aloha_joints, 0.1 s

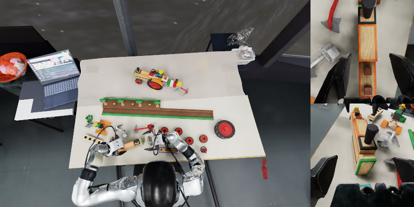R joints -31 -23 33 -15 8 19 58, 216 78 90, -6 94 -34, 97 14 20, 83. L joints 38 87 39 -28 -43 22 -63, 187 200 104, 19 -56 -81, -95 -30 -1, 53. Camera 77 4 1031, 37 1 -93, -3 -100 -2
[0.668, 1.521, 0.683, -0.496, -0.744, 0.386, -1.098, 0.64, -0.546, -0.406, 0.574, -0.261, 0.141, 0.325, 1.014, 0.99]

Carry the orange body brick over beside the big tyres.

[0.695, 1.511, 0.696, -0.491, -0.702, 0.403, -1.100, 0.65, -0.546, -0.406, 0.574, -0.261, 0.141, 0.325, 1.014, 1.00]
